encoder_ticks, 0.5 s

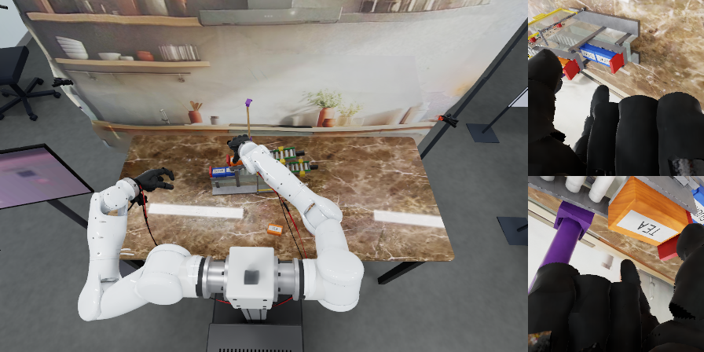R joints -35 -85 34 -73 -58 13 44, 576 103 237, -3 46 -89, -100 -9 -1, 50, tips -7 -108 213, 6 -177 199, -24 -127 100, -12 -128 91, 9 -120 81. L joints 110 -39 -121 -106 -3 2 -50, 398 356 269, 2 -89 -46, 88 23 -41, 44, tips -34 116 205, -20 167 199, -28 125 101, -16 123 93, 2 118 87. Camera -164 -33 1264, 53 1 -85, 3 -100 0
1647,1077,2435,1213,1388,2195,2543,50,-7,-108,213,6,-177,199,-24,-127,100,-12,-128,91,9,-120,81,3299,1604,667,844,2016,2076,1475,44,-34,116,205,-20,167,199,-28,125,101,-16,123,93,2,118,87

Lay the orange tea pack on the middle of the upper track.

1626,1065,2422,1240,1380,2197,2510,53,-7,-108,213,6,-177,199,-24,-127,100,-12,-128,91,9,-120,81,3299,1604,667,844,2016,2076,1475,48,-34,116,205,-20,167,199,-28,125,101,-16,123,93,2,118,86
